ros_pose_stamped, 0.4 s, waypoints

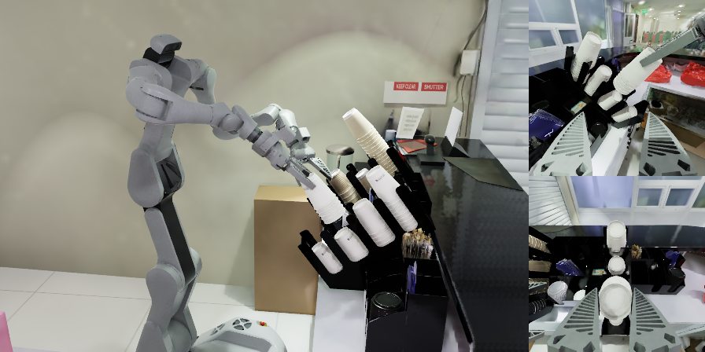R 461 -85 387, 75 20 -63, 24 -97 -1, 67. L 422 100 320, 60 -63 -50, -73 -69 -1, 119. Base. Camera 931 -1700 1018, -35 87 -34, 93 37 0
right_pose: {position: {x: 0.4614, y: -0.0852, z: 0.3872}, orientation: {x: -0.896, y: -0.109, z: -0.427, w: 0.058}}
right_gripper: {position: 0.0671}
left_pose: {position: {x: 0.4218, y: 0.1003, z: 0.3202}, orientation: {x: 0.793, y: -0.344, z: 0.462, w: 0.195}}
left_gripper: {position: 0.1187}
base: {forward: 0.0000, left: 0.0000, turn_left: 0.000}

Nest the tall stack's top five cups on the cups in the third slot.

right_pose: {position: {x: 0.5211, y: -0.0707, z: 0.3032}, orientation: {x: -0.897, y: -0.110, z: -0.424, w: 0.057}}
right_gripper: {position: 0.0646}
left_pose: {position: {x: 0.4217, y: 0.1003, z: 0.3201}, orientation: {x: 0.794, y: -0.345, z: 0.462, w: 0.194}}
left_gripper: {position: 0.1200}
base: {forward: 0.0000, left: -0.0001, turn_left: 0.000}
